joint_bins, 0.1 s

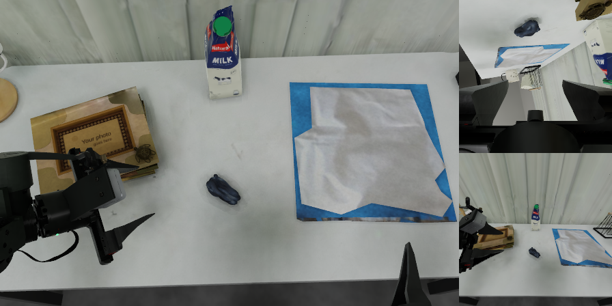R joints 3 2 0 -4 1 1, 243 -248 259, 99 5 -9, -5 100 1, 84. L joints 4 94 38 4 49 61, 342 151 166, 44 -75 -50, 90 38 21, 76. Camera 152 -5 702, 44 3 -90, 3 -100 -2

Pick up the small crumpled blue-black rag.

128 128 128 128 128 128 255 124 140 145 108 127 143 221
